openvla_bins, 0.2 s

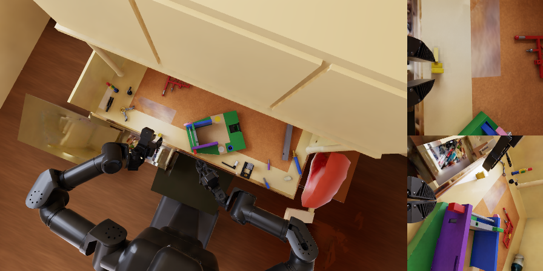R -26 142 1034, -49 -62 62, 84 -52 16, 0. L -247 16 1066, 20 -36 91, 91 42 -4, 26. Camera 1126, 0 -12 -99

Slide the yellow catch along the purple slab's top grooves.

128 128 128 128 128 128 0 129 127 133 128 128 128 70
